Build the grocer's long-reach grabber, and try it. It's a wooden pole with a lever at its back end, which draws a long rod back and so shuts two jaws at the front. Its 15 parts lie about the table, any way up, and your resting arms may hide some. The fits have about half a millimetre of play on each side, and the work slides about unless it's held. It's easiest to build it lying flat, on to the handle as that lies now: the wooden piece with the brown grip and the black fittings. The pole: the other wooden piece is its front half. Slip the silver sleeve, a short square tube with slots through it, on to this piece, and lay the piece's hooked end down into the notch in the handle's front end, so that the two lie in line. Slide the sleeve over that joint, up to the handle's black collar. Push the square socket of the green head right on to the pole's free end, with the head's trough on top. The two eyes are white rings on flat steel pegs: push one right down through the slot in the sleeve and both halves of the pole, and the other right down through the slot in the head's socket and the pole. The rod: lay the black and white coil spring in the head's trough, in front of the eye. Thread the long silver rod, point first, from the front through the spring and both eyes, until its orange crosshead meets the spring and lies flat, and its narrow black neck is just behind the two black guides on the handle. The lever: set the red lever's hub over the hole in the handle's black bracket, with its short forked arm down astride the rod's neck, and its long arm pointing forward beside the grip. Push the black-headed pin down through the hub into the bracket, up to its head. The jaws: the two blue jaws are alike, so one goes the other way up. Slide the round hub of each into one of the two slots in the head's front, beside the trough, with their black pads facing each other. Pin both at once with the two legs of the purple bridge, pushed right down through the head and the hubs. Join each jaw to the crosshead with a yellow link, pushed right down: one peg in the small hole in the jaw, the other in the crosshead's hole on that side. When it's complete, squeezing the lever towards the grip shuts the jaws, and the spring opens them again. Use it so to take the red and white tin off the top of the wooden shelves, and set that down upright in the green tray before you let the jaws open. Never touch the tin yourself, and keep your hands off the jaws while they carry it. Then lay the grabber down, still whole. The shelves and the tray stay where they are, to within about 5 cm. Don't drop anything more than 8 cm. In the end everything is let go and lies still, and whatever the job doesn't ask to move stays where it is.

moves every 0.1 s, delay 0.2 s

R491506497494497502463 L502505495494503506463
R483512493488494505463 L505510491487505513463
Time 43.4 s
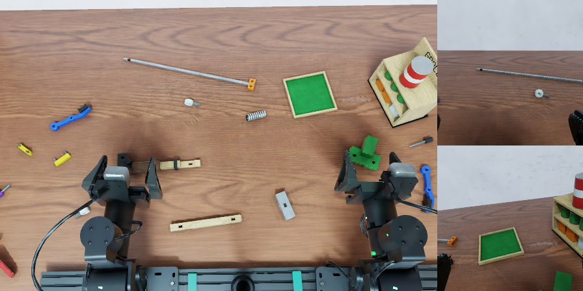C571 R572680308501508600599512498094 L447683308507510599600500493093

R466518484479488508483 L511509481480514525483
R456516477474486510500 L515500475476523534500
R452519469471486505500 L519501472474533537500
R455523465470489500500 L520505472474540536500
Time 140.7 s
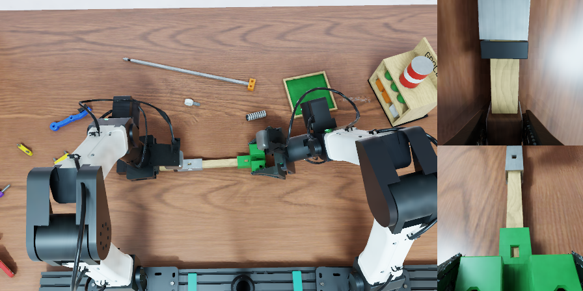C571 R511719317412547496496500600074 L452725314518598500504499400022

R496500502501502496500
R495500502501502496500
R494500502501502496500
R495500502501502496500
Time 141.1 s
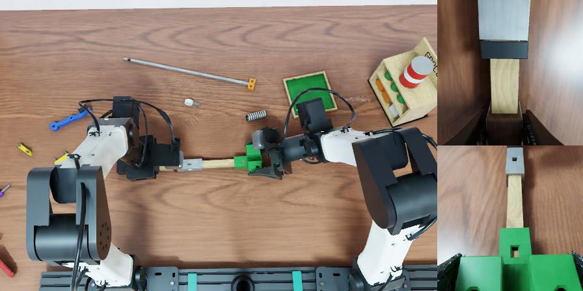C571 R509719316412547496496501600074 L452725314518598500504499400022

R497500501501502496500
R497500502501502496500
R498500502502502497500
R498500501502502496500
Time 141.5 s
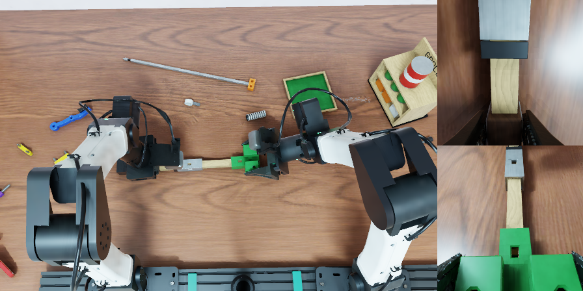C571 R508719317412548496497502600074 L452725314518598500504499400022

R498500501502501496500
R498500501502501496500
R498500501503501496500
R499500501503501496500
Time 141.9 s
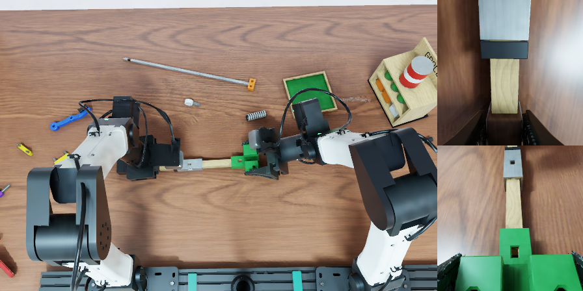C571 R508719317412547497498502600074 L452725314518598500504499400022

R498500501503501496500
R498500501503500496500
R498500501502500496520 L500500500500500500520
R498500501503500496520 L500500500500500500520
R500499502503501497510 L500500500500500500516
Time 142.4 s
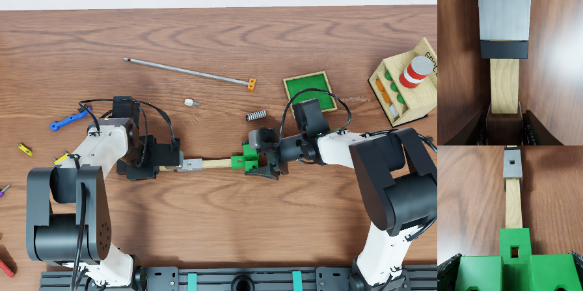C571 R507719316412548497497502600083 L452725314518598500504499400024

R502498505503502497500 L499498502
R502498505503502497500 L499498503
R502497505503502498500 L499498503
R504494508502501500500 L497492507502499500500
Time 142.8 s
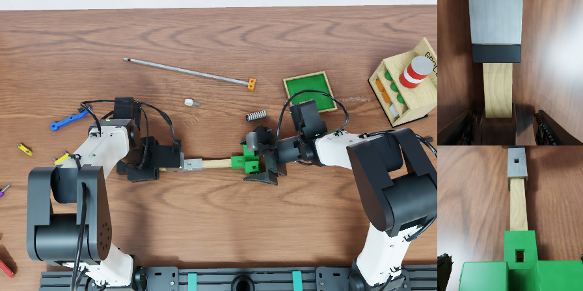C571 R507720316413549496497502600093 L453726314518598499504498400040

R506491510501501503500 L496486510504499500500
R510485512501501504500 L495477513505499500500
R513479515502501506500 L494468515506498500500
R518473516504501505500 L490457515507498502500
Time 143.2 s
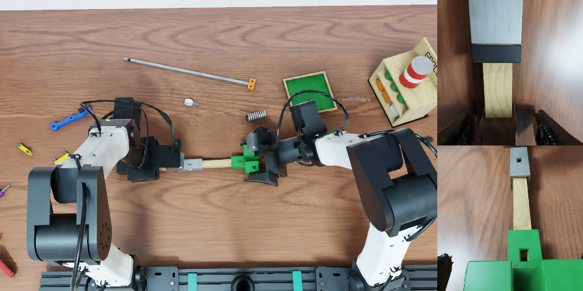C571 R507719315412547494496505600093 L453725312518598498504497400040

R520468516506500504500 L486451513508498504500
R517467516510500503500 L471453501505494512514
R513466518514499503500 L456457491503490521514
R508473516513499502500 L442465481500487529507
